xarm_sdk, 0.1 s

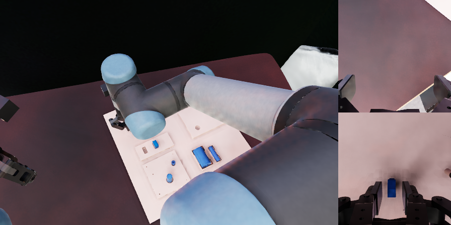R 504 40 37, 0 0 -100, 29 -96 -1, 24. L 331 254 319, 3 -3 -100, -64 -77 0, 85. Camera 143 4 759, 46 -11 -88, -22 -98 0
right.set_servo_cartesian([504.4, 39.6, 36.8, -179.7, 0.1, 16.8])
right.set_gripper_position(239)
left.set_servo_cartesian([331.2, 253.5, 319.0, 179.9, -2.5, -39.9])
left.set_gripper_position(849)

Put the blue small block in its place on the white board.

right.set_servo_cartesian([504.3, 39.6, 36.4, -179.7, 0.2, 16.8])
right.set_gripper_position(215)
left.set_servo_cartesian([331.2, 253.5, 318.9, 179.9, -2.5, -39.9])
left.set_gripper_position(850)
